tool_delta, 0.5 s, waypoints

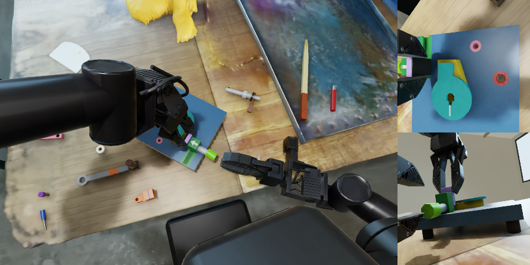R 77 624 123, -97 -1 26, -5 99 -16, 41. L -39 602 186, 24 96 -14, 49 0 87, 29. Camera 709, 0 95 32, 100 0 0

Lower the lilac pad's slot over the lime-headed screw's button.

R500500500500500500501 L502500505500500500471
